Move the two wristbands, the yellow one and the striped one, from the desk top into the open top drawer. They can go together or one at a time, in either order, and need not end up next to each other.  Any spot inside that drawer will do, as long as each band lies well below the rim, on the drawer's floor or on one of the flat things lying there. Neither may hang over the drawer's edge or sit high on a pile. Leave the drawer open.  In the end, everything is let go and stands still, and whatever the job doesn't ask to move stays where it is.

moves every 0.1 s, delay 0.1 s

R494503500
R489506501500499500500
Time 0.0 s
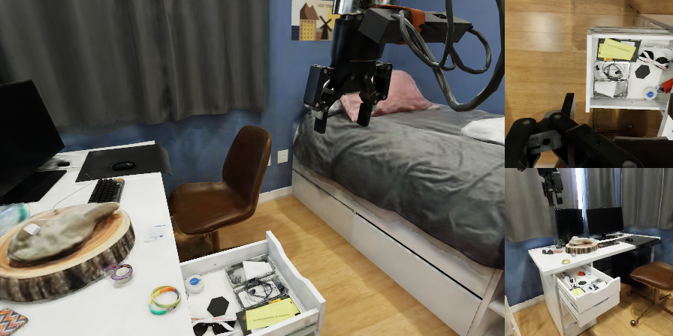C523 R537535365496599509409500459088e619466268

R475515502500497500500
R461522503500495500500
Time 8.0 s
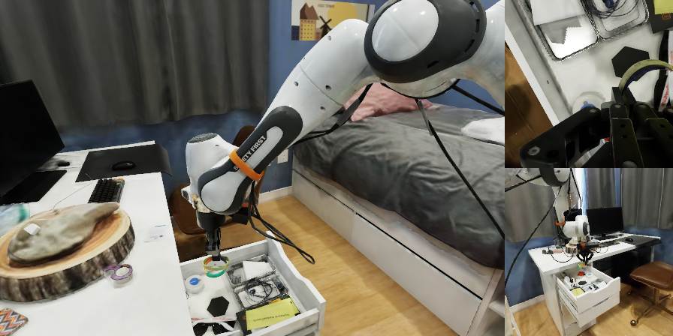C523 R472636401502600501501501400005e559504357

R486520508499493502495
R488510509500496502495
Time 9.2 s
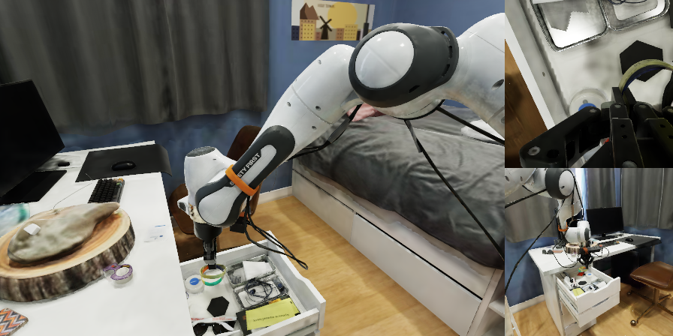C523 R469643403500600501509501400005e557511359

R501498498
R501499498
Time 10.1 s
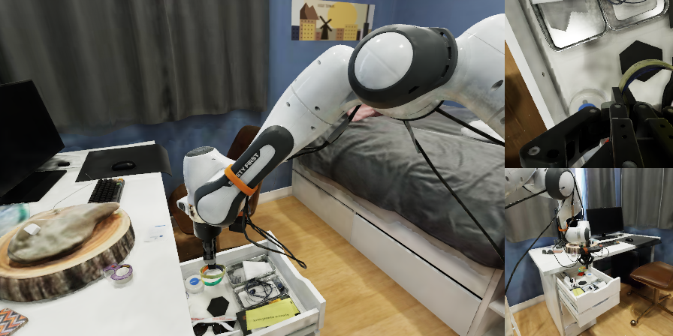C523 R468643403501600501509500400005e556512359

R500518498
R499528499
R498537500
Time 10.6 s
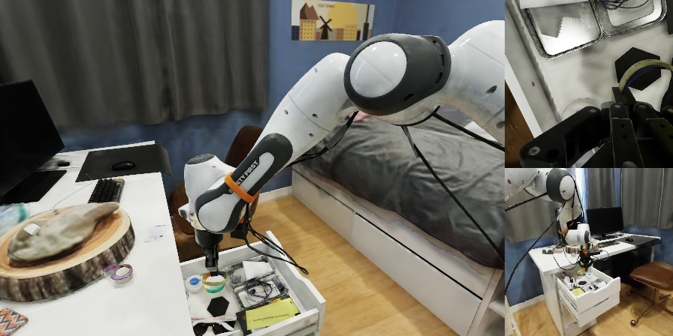C523 R470649401503600499509499400005e555515359

R491539506502500503495
R490534507502500503495
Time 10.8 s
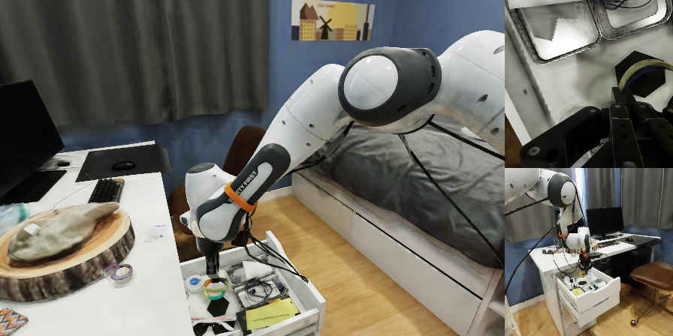C523 R470655400503600498508498400005e554519360

R491529508502500503495
R491524508502499503495
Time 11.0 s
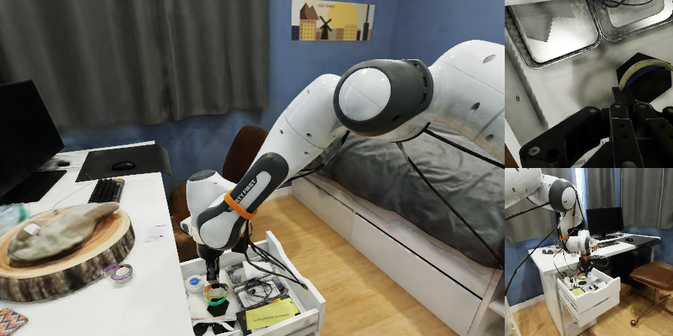C523 R470659400503600498508498400005e553522360

R492520509503499503495
R492516508503499503495
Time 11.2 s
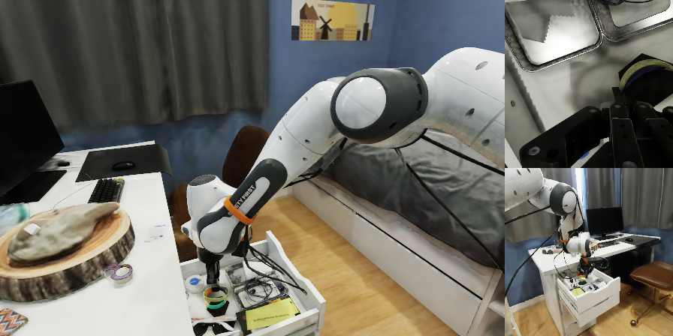C523 R470662400502600498508497400005e552525360

R493513508503499502495
R493509507503499502495
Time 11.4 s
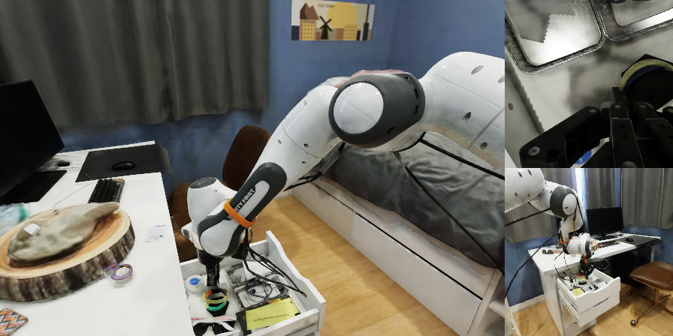C523 R470664401502600498508497400005e552527360

R494507507503499502495
R495505507503499502495
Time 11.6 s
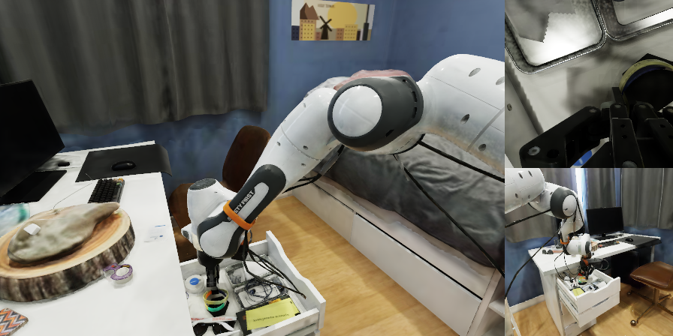C523 R469665401502600498508498400005e552527360

R495505507503499502495
R495505506503499502495
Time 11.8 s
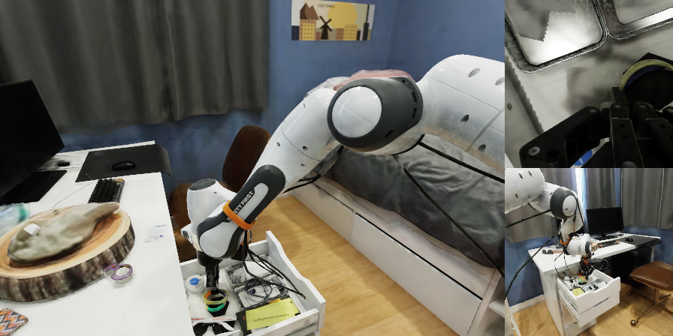C523 R469665401502600498508498400005e552528360

R496505506503499502495
R496505505
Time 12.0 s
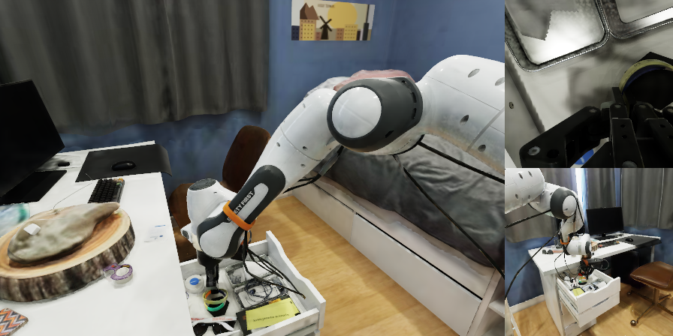C523 R469665401502600499508499400005e551528360

R498504503
R498502502
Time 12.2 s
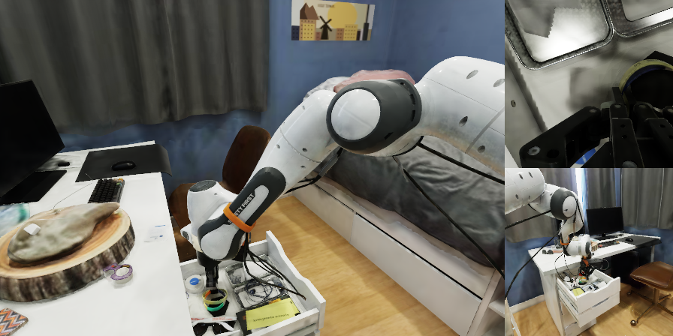C523 R468666402501600500509500400005e551528360

hold
hold
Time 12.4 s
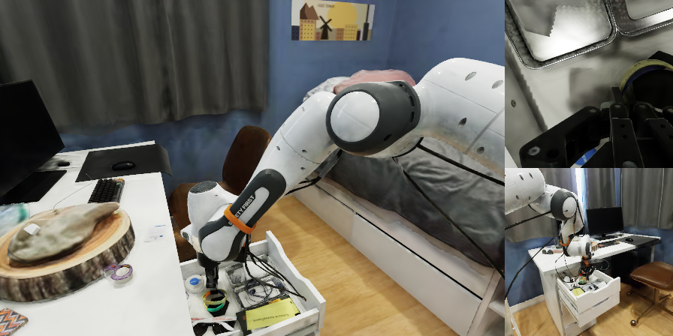C523 R468666402500600500509500400005e551529360

hold
hold
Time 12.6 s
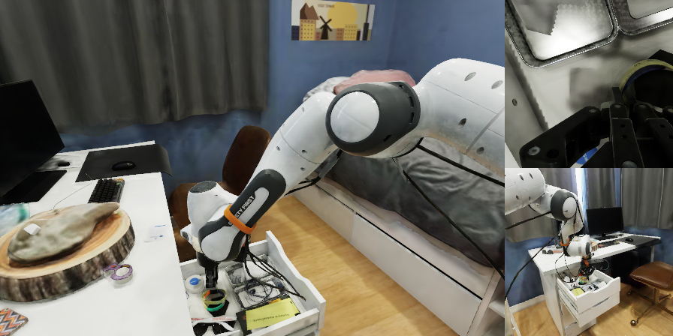C523 R468666403500600501509501400005e551529360

hold
hold
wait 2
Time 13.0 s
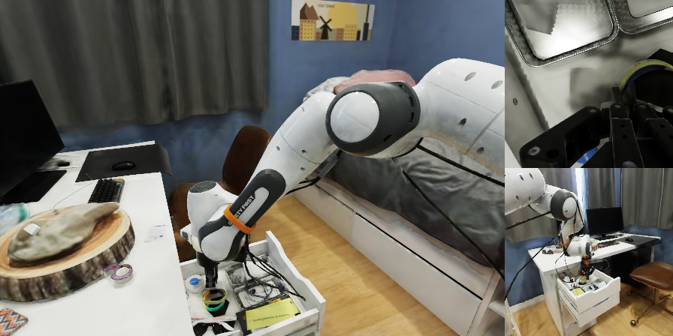C523 R468666403500600501509501400005e551529360

hold
hold
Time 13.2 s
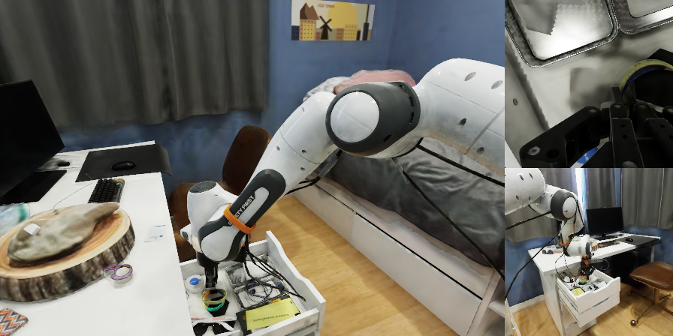C523 R468666403500600501509501400005e551529360

R501500499499500500520
R501499499499500500520
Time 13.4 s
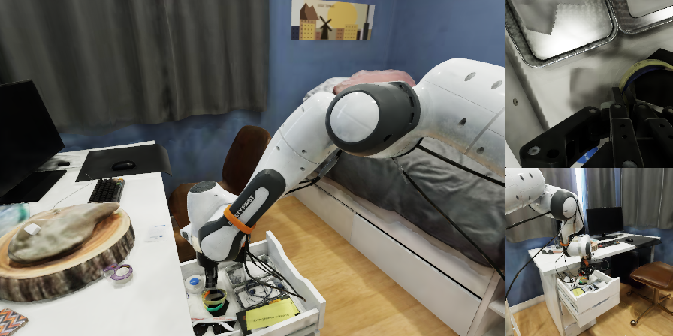C523 R468666403500600501509501400006e551529360

R501499499499500500518
R501499499499500500509
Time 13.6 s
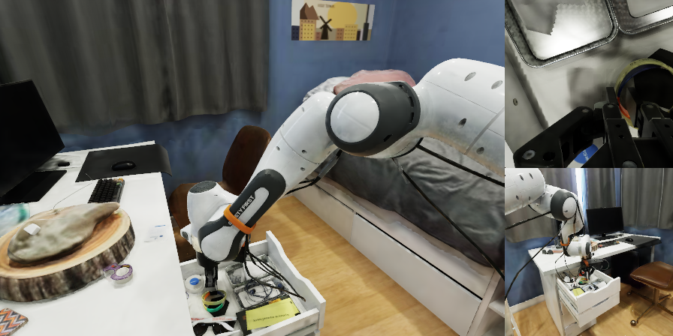C523 R468666403500600501509501400020e551529360

R501495499
R501491499
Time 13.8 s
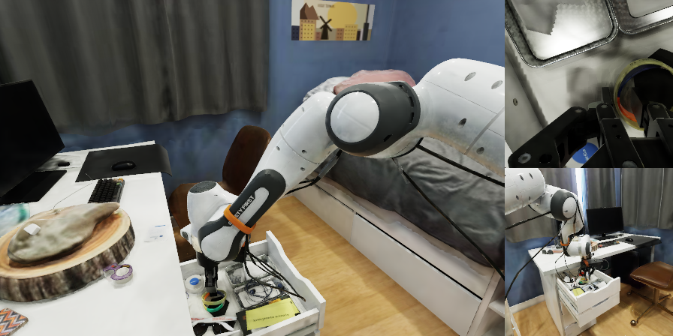C523 R468666403500600501509501400025e551529360

R501480499
R502469499
R503453498499500499506
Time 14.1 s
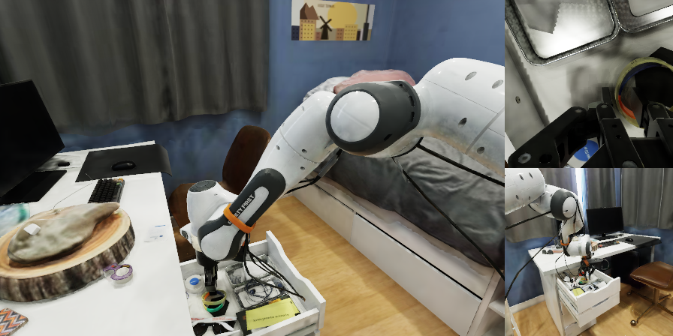C523 R467665403500600501509501400025e551528360

R505440495498500499506
R509429493498500498534
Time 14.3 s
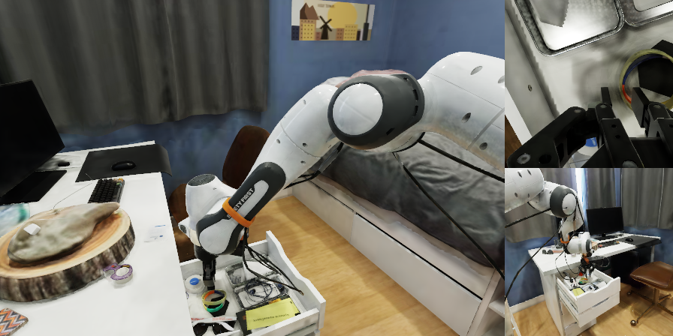C523 R466659405499600502509502400029e552525360

R513422491497500498530
R516425491497500498540
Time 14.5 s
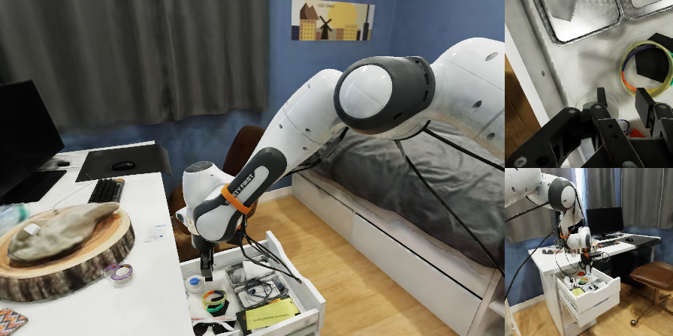C523 R465650405499600503509503400038e553519359

R519430490497500498540
R520443490497499498535
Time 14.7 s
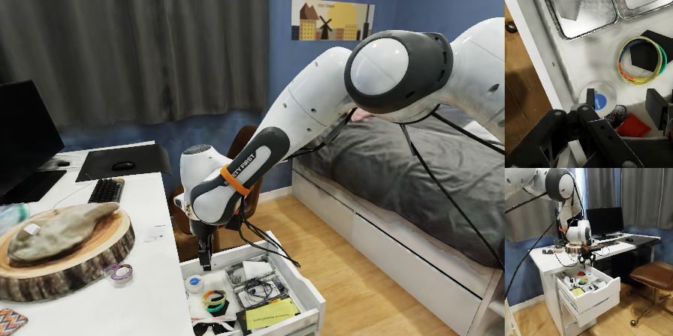C523 R465639406499600503508503400057e556511358

R519453490497499498526
R517467489497498499517
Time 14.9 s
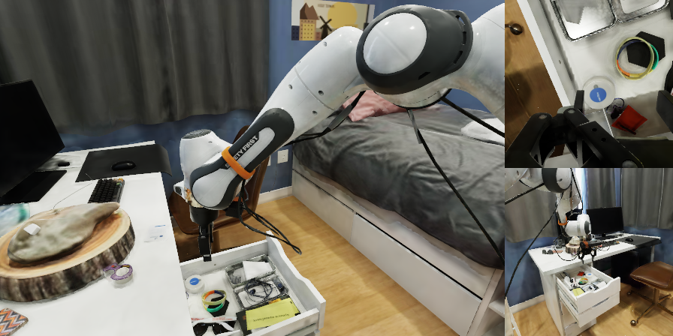C523 R467631406499600503507503400076e558505357

R514476489496498499508
R512486489496497499500
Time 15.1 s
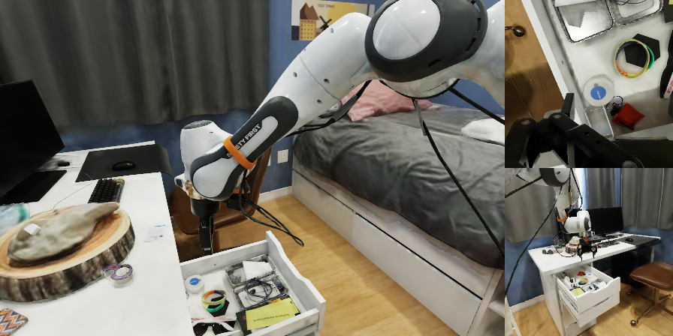C523 R468626406500600503506503400088e560502356

R510491490496497499500
R508494491497497499500
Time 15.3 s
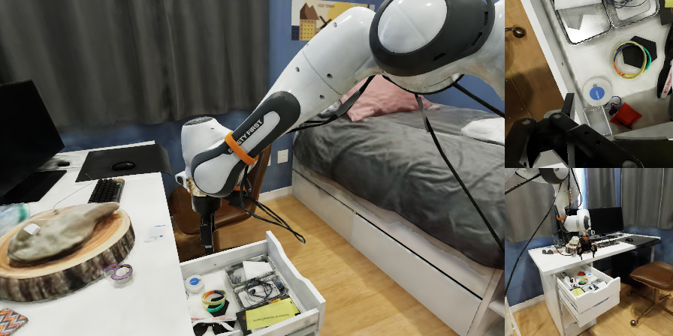C523 R469625406500600503506503400088e560501356

R507494491497497500500
R506494492497497500500
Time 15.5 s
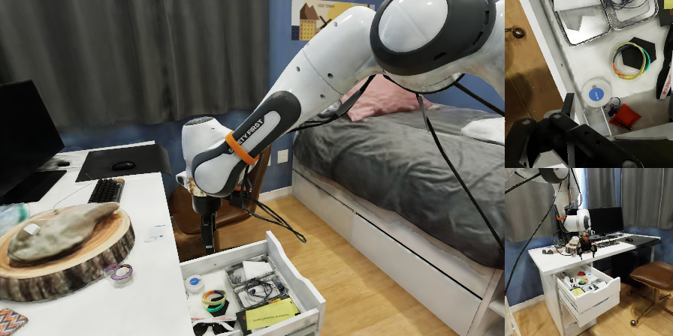C523 R469625406500600503506503400088e561500356

R505493492497497500500
R505493494497498500500
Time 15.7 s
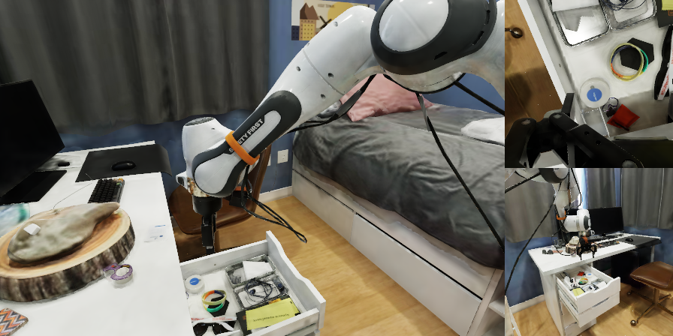C523 R470625405500600502507502400088e561500356

R504495496
R503497498
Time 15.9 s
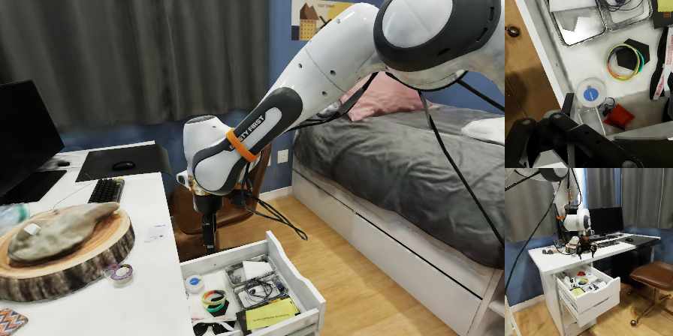C523 R470624404500600501508501400088e562499355

hold
hold
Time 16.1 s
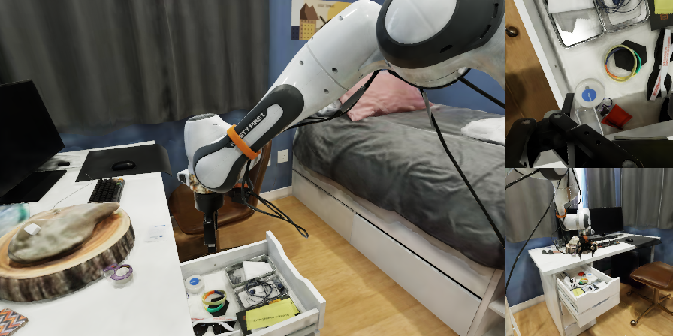C523 R471623404500600500509500400088e562498355

R499502500
R498501500
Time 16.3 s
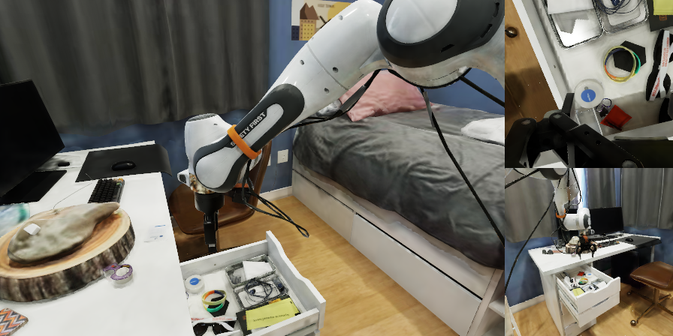C523 R471623403500600500509500400088e562498355

R498501501
R498501501
R498501501
R498501501
R498501501
R498501501
R498501501
R498501501
R498501501
R498501501
R498501501
R498501501
R498501501
R499502500
hold
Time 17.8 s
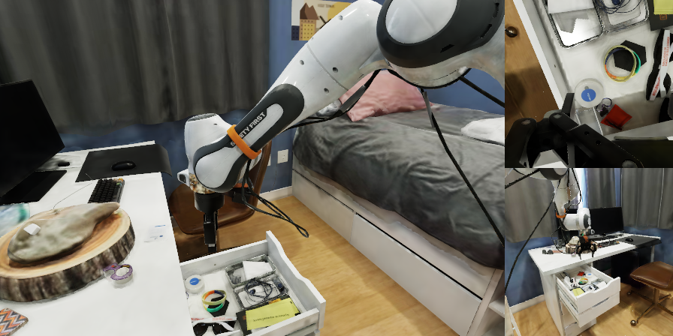C523 R471623404500600500509500400088e562498355

hold
